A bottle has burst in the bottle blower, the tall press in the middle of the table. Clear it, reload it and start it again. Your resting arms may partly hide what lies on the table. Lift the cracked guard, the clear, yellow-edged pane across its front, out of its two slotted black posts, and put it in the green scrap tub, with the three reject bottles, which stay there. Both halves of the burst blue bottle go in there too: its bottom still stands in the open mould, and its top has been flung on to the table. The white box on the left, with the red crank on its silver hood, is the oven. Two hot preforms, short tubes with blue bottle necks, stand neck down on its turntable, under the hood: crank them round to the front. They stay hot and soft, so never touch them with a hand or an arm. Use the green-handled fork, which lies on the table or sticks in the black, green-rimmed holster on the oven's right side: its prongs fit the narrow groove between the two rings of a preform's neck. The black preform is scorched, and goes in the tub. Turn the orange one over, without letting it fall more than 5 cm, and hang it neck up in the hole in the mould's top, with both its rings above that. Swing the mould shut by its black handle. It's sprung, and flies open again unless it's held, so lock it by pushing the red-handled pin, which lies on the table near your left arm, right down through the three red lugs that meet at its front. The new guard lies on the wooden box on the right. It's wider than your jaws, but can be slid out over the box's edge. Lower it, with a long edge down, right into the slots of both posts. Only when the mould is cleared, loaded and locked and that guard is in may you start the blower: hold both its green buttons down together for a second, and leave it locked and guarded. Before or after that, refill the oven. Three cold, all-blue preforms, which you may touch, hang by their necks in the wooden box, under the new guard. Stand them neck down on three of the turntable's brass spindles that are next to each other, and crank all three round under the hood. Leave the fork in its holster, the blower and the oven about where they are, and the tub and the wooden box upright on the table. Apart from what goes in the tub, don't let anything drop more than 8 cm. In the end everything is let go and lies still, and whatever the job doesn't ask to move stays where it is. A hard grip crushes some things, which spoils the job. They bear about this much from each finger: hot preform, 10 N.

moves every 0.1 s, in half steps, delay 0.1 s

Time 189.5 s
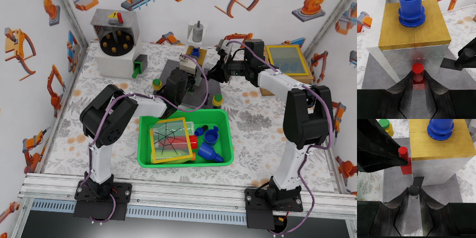C562 R532675396413535535538501593017 L516680399537518591593500462016

R488504503 L499514494502506500500
R488504503 L499514494
R488504503 L499514494
R488504503 L499514494
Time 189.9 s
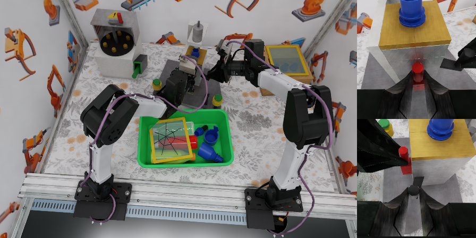C562 R532675396413535535538501593017 L516680399537516591593499462016

R488504503 L499514494
R488504503 L499514494
R488504503 L501514494497506503500
R488504503 L501514494497504503500
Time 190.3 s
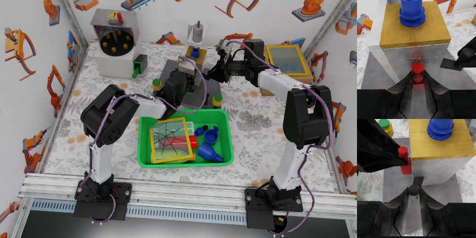C562 R532675396413535535538501593017 L516680399539514591592499461016

R488504503 L501514496
R488504503 L499514496
R488504503 L499514496
R488504503 L499514496
R488504503 L499514496
R488504503 L499512496
R488504503 L499512496
R488504503 L499512496
R488504503 L499512496
R488504503 L499512496
R488504503 L499512496
R488504503 L499510496
R488504503 L500510498
R488504503 L500508498
R488504503 L500508498
R488504503 L500508498
R488504503 L500508498
R488504503 L500508498
R488504503 L500508498
R488504503 L500508498
R488504503 L500508498
R494502499 L498506499496500499514
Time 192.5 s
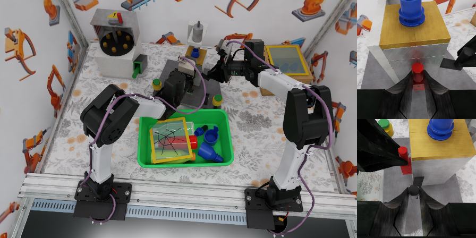C562 R532675396413535535538501593017 L516680399539514591592499461016

R497500497 L498506499494500499514
R499502496500498500514 L491490496497498497509
R500504498 L477488491498490499500
R498504492496498499518 L471478464494494501500
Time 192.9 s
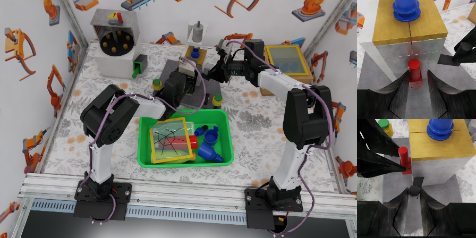C562 R532675396413535535538500593023 L517682397542516589591499458029

R498506484494496499508 L468468440492498502500
R498506482492496500505 L476458450
R520500471490494500500 L484384477515502484500
R520500471490494500500 L500344508529500473500
